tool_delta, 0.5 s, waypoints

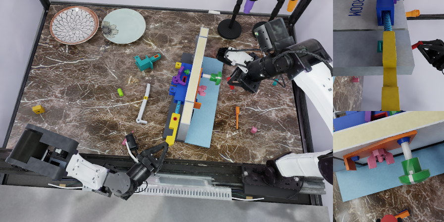R 214 672 385, -44 88 21, 46 2 89, 12. L 10 776 204, 68 -1 73, -1 -100 0, 16. Camera 926, 2 92 39, 100 -2 0

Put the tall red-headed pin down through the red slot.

R601490513512545485488 L500500500500500500484
